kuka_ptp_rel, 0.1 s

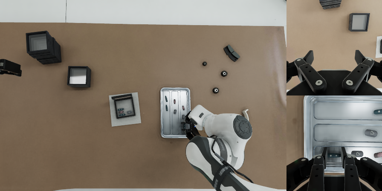R joints 21 0 0 -148 32 152 -96, 415 -210 15, -1 27 -96, 100 1 -1, 28. L joints 1 0 -3 -97 -1 101 1, 581 421 315, 3 -1 -100, 0 -100 1, 88. Camera 427 7 886, 15 -3 -99, 0 -100 3

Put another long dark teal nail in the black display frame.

R: PTP_REL {A1 -0.07, A2 -1.05, A3 0.16, A4 0.13, A5 -0.92, A6 -0.88, A7 1.95}
R: GRIP(0.0)
